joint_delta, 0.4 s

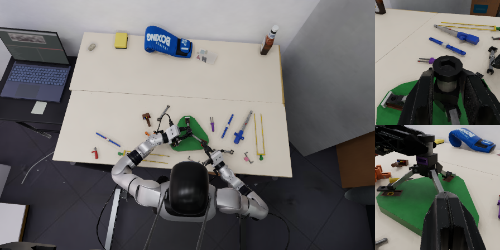R joints 5 -52 38 -24 28 -18 -5, 242 -65 80, 78 63 -4, 63 -78 2, 0. L joints -34 53 -41 -12 -49 6 -24, 297 13 112, 39 -90 -21, -92 -39 -4, 24. Camera -13 14 1079, 33 1 -94, 6 -100 1

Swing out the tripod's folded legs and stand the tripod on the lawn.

R507500506507505510498500 L501497498501501500503476
